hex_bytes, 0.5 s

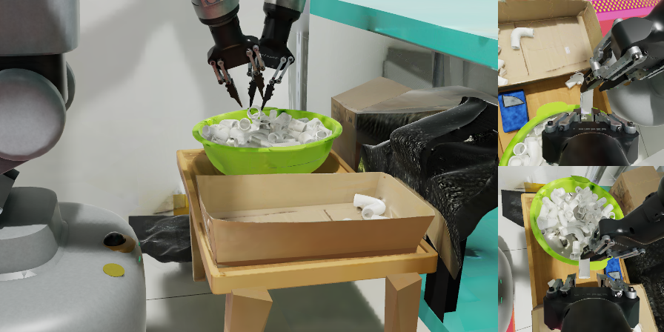R 4 272 1140, 29 89 35, 95 -31 -1, 39. L 14 300 1179, -25 96 -15, -97 -24 10, 19. Camera 477, 0 33 94, 100 0 0

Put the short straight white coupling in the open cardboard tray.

8057F78F080180A8009D3800800800800800800F5F
